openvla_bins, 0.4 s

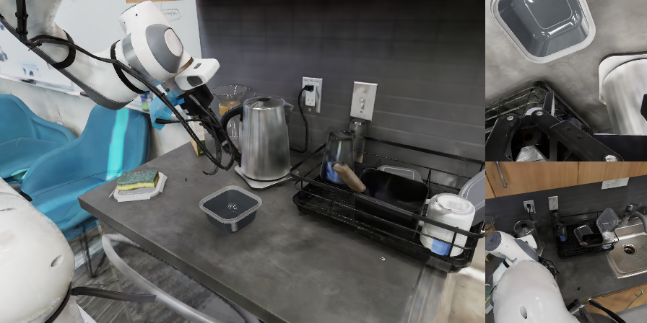R -41 -42 778, 47 72 51, -29 -42 86, 88. Camera 506, -5 -89 -46

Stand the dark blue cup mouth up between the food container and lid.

161 121 112 132 132 115 255
